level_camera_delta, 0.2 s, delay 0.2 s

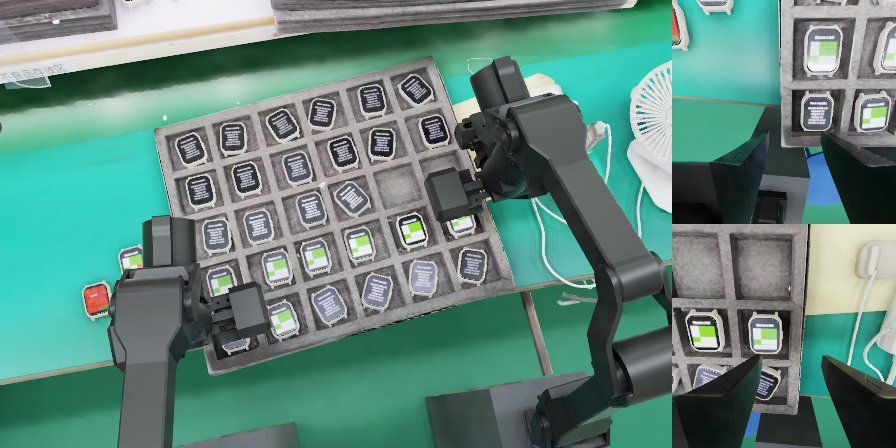R 207 909 278, -1 100 0, 96 1 27, 45. L -173 909 95, 0 100 0, 96 0 27, 43. Camera 1012, 0 97 26, 100 0 0

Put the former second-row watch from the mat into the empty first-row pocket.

done
